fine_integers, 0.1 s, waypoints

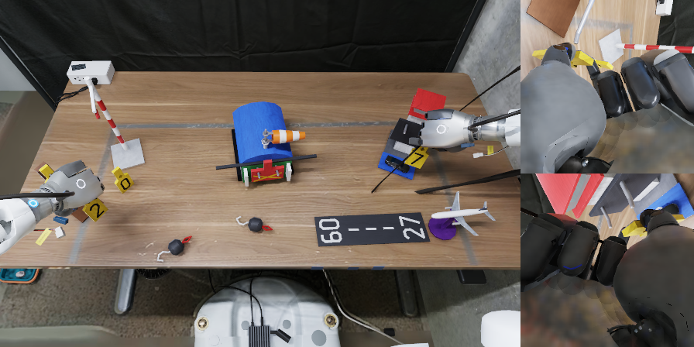R 562 -413 152, 63 -28 -72, -45 -89 -4, 18, tips -77 -149 222, -76 -176 223, -38 -138 130, -17 -140 127, 0 -150 119. L 419 454 148, 39 55 -74, 83 -55 3, 19, tips -53 156 217, -55 186 219, -22 148 125, -2 150 121, 15 159 110. Camera 22 35 869, 53 -1 -85, -2 -100 0
56151,-41277,15191,27137,-6626,11073,1835,-7736,-14910,22154,-7610,-17644,22268,-3839,-13755,12973,-1688,-13974,12723,-29,-14956,11893,41867,45440,14806,-23354,-12725,-9279,1887,-5346,15638,21728,-5461,18601,21897,-2209,14848,12494,-179,15048,12127,1503,15869,11041

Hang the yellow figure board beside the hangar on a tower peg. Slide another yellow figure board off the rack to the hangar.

57423,-41579,15291,27167,-6495,11193,0,-7737,-14908,22156,-7608,-17641,22267,-3839,-13756,12973,-1688,-13972,12725,-31,-14967,11885,41826,45430,14737,-23376,-12698,-9252,0,-5345,15636,21729,-5460,18599,21897,-2208,14844,12500,-179,15047,12130,1503,15870,11041
